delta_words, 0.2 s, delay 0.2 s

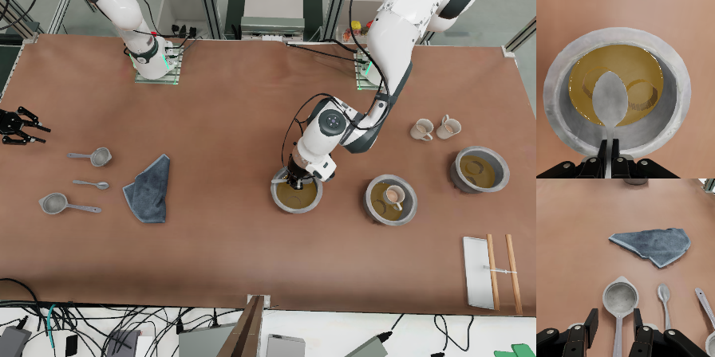R -788 849 452, 74 66 -10, -11 -2 -99, 41. L 77 895 301, -20 98 -9, 8 -8 -99, 9. Camera 1037, 0 95 32, 100 0 0

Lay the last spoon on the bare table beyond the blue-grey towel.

R right 143 up 23 near 7 tipaway 1 cw 2 tipleft 5 open 1 L left 103 up 53 away 71 tipaway 4 cw 12 tipleft 7 close 9
